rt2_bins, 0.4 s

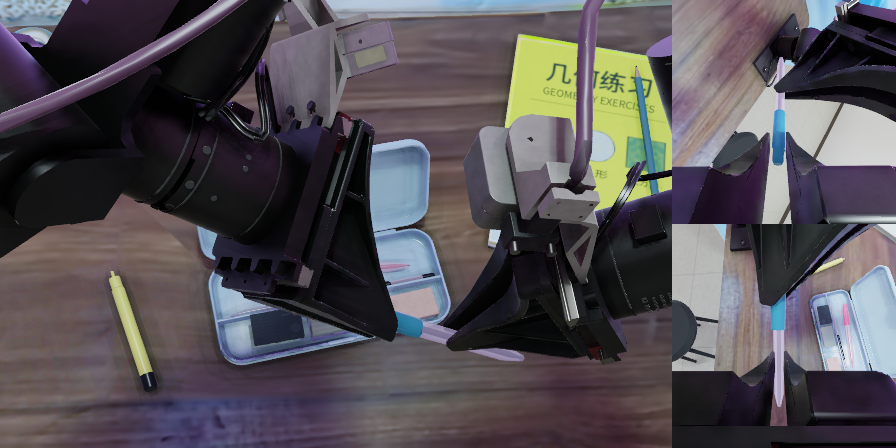R 138 -98 234, -7 86 -51, 99 1 -12, 8. L 143 -42 257, -13 -80 -59, -35 -52 78, 14. Camera 1 11 699, 41 -7 -91, -4 -100 6

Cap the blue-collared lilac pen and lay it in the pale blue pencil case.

0 127 128 128 129 128 128 255 128 129 126 129 129 128 166
